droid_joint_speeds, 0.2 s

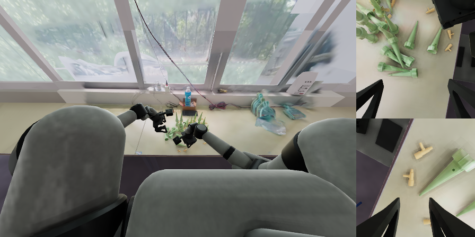R joints -7 18 -41 -101 -67 15 -93, 431 -9 51, -14 6 -99, 88 47 -10, 39. L joints -22 52 -33 -114 -2 35 -61, 500 144 172, 9 -46 -89, -98 -18 -1, 89. Torso joints 708. Base. Camera 66 57 689, 70 0 -71, 0 -100 0

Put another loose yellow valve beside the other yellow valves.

[-0.41, 0.26, -0.02, 0.04, 0.23, -0.15, 0.25, 0.54, 0.00, 0.00, 0.00, 0.00, 0.00, 0.00, 0.00, 0.01, 0.000, 0.000, 0.000, 0.00]
